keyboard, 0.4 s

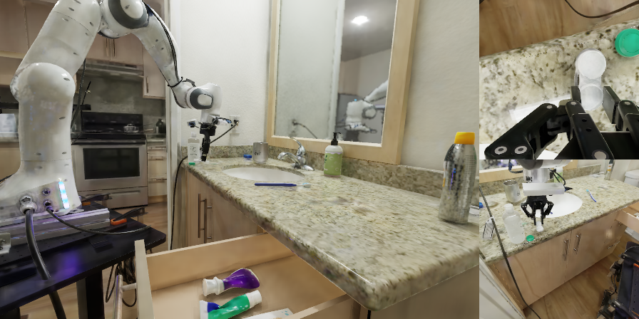R -170 152 1134, -16 99 4, -20 -7 98, 29. Camera 192, 0 14 99, 100 -3 0

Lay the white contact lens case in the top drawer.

> x29
